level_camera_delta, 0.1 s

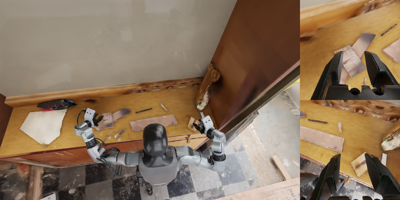R 267 907 333, -43 55 71, 87 5 49, 40. L -347 928 392, 35 59 73, 92 -6 -39, 36. Camera 1907, -2 88 48, 100 2 0

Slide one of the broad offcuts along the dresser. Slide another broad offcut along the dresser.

R479522519498498499497 L532515514495514505491
